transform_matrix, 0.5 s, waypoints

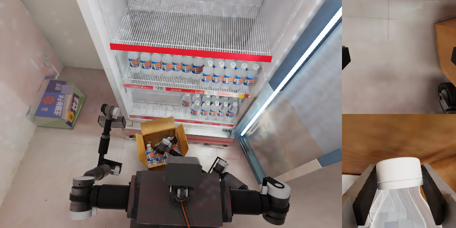R 484 55 212, 59 -16 -79, 28 -88 39, 32. L 467 411 398, 1 -1 -100, 0 -100 1, 82. Camera -99 44 1679, 48 0 -88, 4 -100 2
right matrix: 0.756 0.276 0.594 0.484 0.449 -0.879 -0.162 0.055 0.477 0.389 -0.788 0.212; gripper: 0.032
left matrix: 1.000 0.004 0.012 0.467 0.004 -1.000 -0.015 0.411 0.012 0.015 -1.000 0.398; gripper: 0.082

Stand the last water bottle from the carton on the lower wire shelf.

right matrix: 0.788 0.287 0.545 0.477 0.424 -0.894 -0.143 0.064 0.446 0.344 -0.826 0.242; gripper: 0.028
